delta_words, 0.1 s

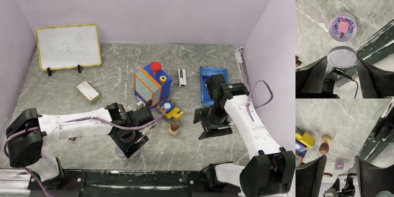R 233 791 343, 2 100 -2, 20 -2 -98, 63. L -59 843 289, 12 99 11, 65 1 -76, 64. Camera 938, 3 86 52, 100 -4 0

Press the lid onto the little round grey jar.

R right 0 tipaway 0 open 1 L right 11 down 1 away 10 tipaway 0 close 14
